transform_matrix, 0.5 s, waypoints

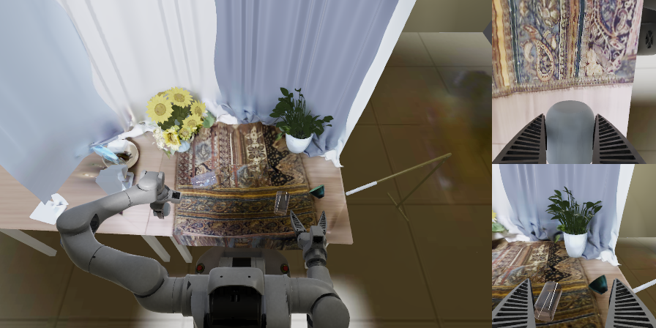R 358 -273 232, 93 -3 -36, -3 -100 1, 119. L 457 373 46, 7 13 -99, -100 5 -7, 73. Camera -129 -27 1365, 54 0 -84, 0 -100 0
right matrix: 0.355 -0.032 0.934 0.358 -0.005 -0.999 -0.033 -0.273 0.935 0.007 -0.355 0.232; gripper: 0.119
left matrix: -0.040 -0.997 0.071 0.457 -0.990 0.049 0.129 0.373 -0.132 -0.066 -0.989 0.046; gripper: 0.073

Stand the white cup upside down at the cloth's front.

left matrix: -0.019 -0.990 0.137 0.474 -0.895 -0.045 -0.444 0.229 0.446 -0.131 -0.885 0.079; gripper: 0.033
